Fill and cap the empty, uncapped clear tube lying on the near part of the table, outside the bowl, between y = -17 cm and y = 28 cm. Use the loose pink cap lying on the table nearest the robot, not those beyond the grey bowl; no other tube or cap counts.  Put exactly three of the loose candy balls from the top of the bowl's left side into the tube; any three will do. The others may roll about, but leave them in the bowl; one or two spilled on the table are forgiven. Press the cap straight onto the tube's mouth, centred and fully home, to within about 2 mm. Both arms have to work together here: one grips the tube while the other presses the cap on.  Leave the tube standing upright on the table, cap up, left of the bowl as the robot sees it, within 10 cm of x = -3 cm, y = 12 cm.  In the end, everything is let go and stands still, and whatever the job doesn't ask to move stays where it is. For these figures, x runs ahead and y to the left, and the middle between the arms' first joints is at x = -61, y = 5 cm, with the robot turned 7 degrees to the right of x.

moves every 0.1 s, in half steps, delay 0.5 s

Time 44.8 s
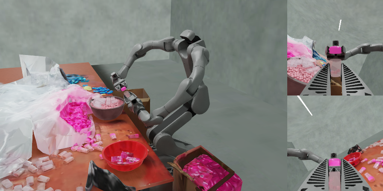C520 R461654692526488404417548471039e497612816 L469665697456479587584455531033e561619617

R504506495
Le509506499
Le507506498
L502504501
hold
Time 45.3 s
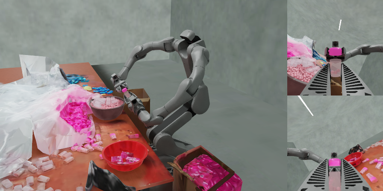C520 R462655690528487405418548469039e497615815 L469665697456479587583454531032e561620617

hold
hold
hold
hold
hold
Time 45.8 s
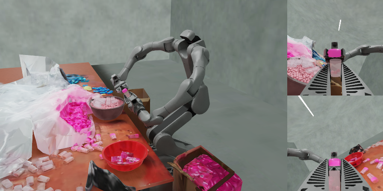C520 R462655690528486405418548469039e497616814 L469665697456479587583454531032e562620617

hold
R502502505502502501490
R504504512
R502506511
R500508506
R502512505
R504514508
R505516508e512518507
R507516509e514520507
R509524512
R509522510
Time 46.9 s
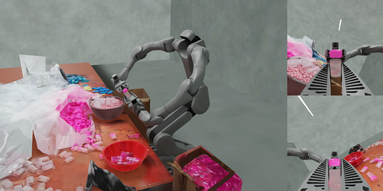C520 R463656691527487405418548470039e498616816 L469665697456479587583454531032e562620617

R507518509
R504512506
R503510503 L497496497
R503508503 L495496496
R502504501 L495496496
